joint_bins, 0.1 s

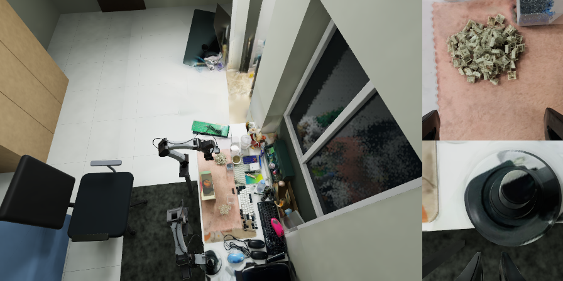R joints -79 88 64 -62 -29 -80, 130 -483 113, 49 4 -87, 3 -100 -3, 16. L joints 6 59 48 -52 0 4, 244 258 137, 45 6 -89, 5 -100 -4, 81. Camera 208 -498 1750, 2 48 -88, 100 -4 0

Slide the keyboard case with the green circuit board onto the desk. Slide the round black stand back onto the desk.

122 134 128 131 128 121 42 147 132 130 128 137 145 208
